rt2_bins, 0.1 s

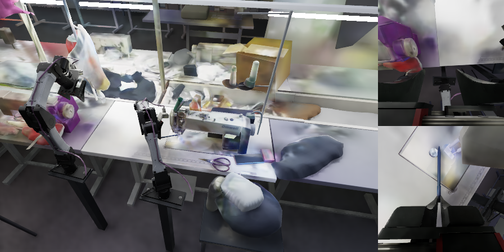R 367 -116 35, 12 -63 -76, -68 -61 40, 6. L 274 329 316, 49 1 -87, 4 -100 0, 87. Camera -550 -563 1044, 71 20 -67, 27 -96 0

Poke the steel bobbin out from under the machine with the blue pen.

0 130 129 128 129 127 131 255 128 128 128 128 128 128 0
